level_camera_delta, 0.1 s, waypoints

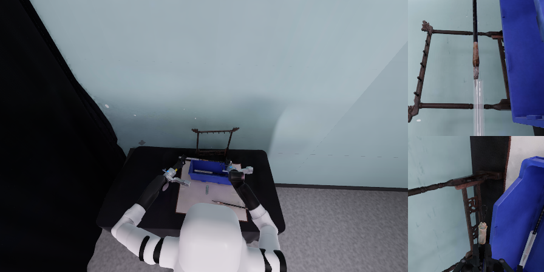R 184 1054 679, -8 63 77, -8 77 -63, 7. L -112 1055 713, 56 8 82, -3 100 -8, 15. Camera 1262, 2 75 66, 100 -2 0

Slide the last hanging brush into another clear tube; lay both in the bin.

R500500500500500500493 L537498495500502499485
